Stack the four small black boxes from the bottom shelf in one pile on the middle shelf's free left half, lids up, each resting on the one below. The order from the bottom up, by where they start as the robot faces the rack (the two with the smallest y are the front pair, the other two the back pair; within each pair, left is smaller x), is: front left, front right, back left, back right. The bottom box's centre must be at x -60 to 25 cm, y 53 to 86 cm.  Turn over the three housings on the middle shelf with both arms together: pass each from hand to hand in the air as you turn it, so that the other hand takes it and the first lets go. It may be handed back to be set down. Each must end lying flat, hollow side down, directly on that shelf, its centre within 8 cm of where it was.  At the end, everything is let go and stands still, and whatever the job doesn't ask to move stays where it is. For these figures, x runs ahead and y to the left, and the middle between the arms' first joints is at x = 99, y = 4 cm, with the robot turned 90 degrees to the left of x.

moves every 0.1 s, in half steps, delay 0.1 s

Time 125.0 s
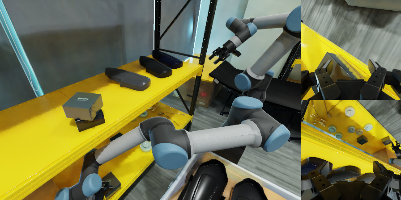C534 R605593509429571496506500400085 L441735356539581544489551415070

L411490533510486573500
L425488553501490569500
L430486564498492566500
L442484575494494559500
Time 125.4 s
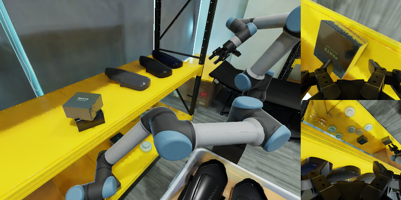C534 R605593509429571496506500400085 L427734364497588548473545415070

L450482579492494553500
L466482568492494542500
L475482553492494532500
L486488526496498515500
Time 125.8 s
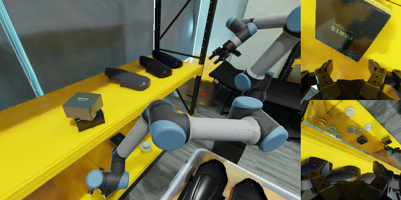C534 R605593509429571496506500400085 L420732377471585543465533412070

L493492512499500506500
L497494499
L497494499
L499494498
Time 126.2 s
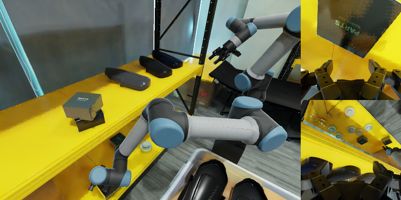C534 R605593509429571496506500400085 L419732378469585543464531412070

L499494498
L499496498
hold
hold
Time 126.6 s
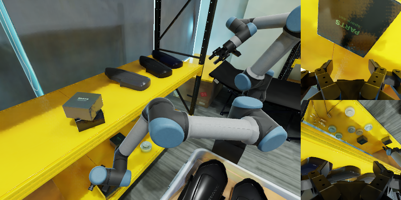C534 R605593509429571496506500400085 L419731378469585543464531412070

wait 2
L499522496499496498500
L498542494499494498500
L500558493498492497500
L503560493499494496500
L519544492498494497500
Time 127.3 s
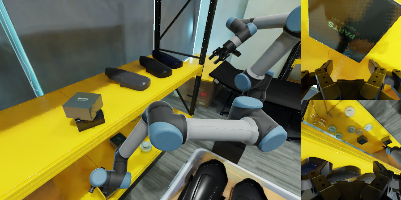C534 R605593509429571496506500400085 L418738377468586541468531410070

L533526492
L557510477484492501500
L563504461475488502500
L554484462473488503500
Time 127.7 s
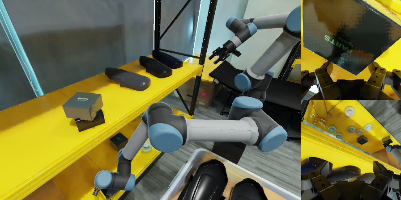C534 R605593509429571496506500400085 L425741374467587536471527408070

L534466472482492502500
L511450491492498503500
L499446498
L493464504
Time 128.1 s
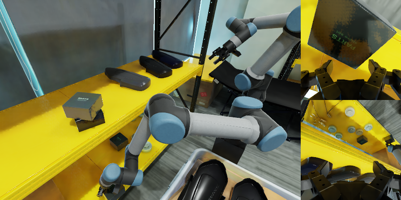C534 R605593509429571496506500400085 L430733369464590525475516405070

L498486504
L501502504
L502502503
L502504503
L501502504
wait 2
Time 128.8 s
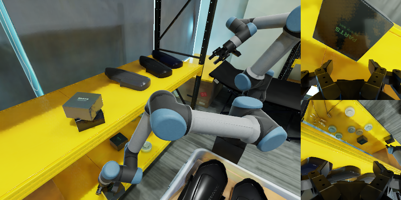C534 R605593509429571496506500400085 L430731369464590525475516405070

hold
hold
L515496504491510511515
L530488509482520524515
L556480516468534543513
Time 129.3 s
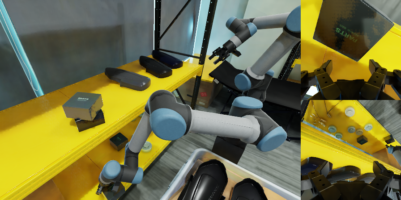C534 R605593509429571496506500400085 L431731370461589524471513405078

L565472519462540554500
L577476521452542558500
L580486519450540558500
L578504513443534555500
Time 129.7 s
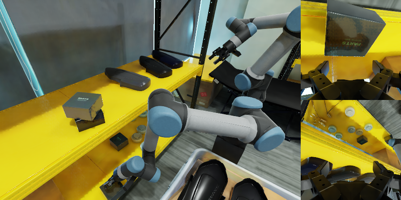C534 R605593509429571496506500400085 L444725374435575513450471418084

L574512506440532554500
L564524498435524553500
L559530492433520552500
L555540489430512549500
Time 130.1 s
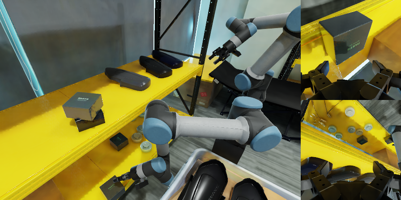C534 R605593509429571496506500400085 L456728374414550501457427447084

L554544491428508548500
L550558500433506544500
L546566508440506540500
L533562514457504529500
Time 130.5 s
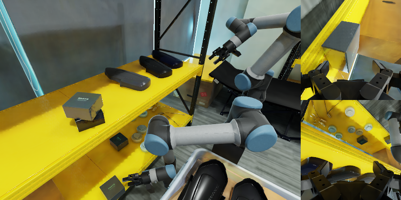C534 R605593509429571496506500400085 L464736373403521490481403486084

L524548515468504521500
L511526509487502509500
L508514504493502504500
L504504499
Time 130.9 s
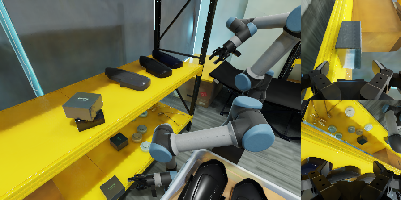C534 R605593509429571496506500400085 L467742375401511489489401499084

hold
L503504498
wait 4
L488500489
L477500479
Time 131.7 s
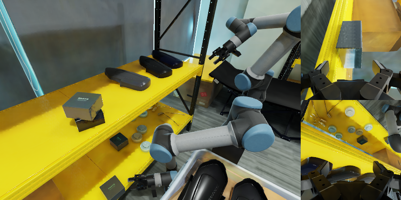C534 R605593509429571496506500400085 L467742375401510490490401499084

L466500470
L462498468
L461496471
L464494476
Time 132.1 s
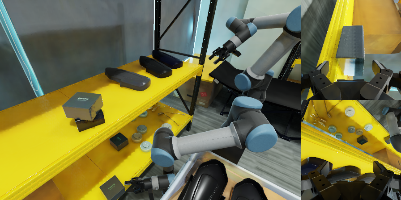C534 R605593509429571496506500400085 L461743370401511490489401499084

L476492485501500502460
L483492492501500502460
L490492499500500500460
L491492501500500500460
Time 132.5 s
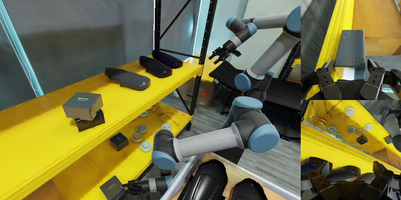C534 R605593509429571496506500400085 L459743368401511490489401499062

L493492500500500500460
L493492500501500502460
L496494501501500502460
L497496499
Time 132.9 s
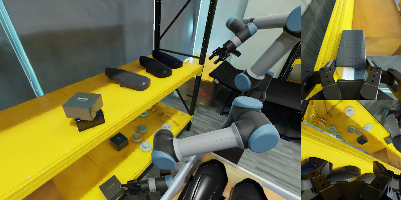C534 R605593509429571496506500400085 L458743368401511490489401499058

hold
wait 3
L498466497
L495434496
L494390487498496504490
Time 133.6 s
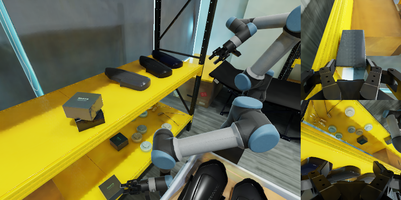C534 R605593509429571496506500400085 L458740367401511490489401499058

L492370481497494507490
L494350473497490509490
L494346470496490512490
L499342467494486513490
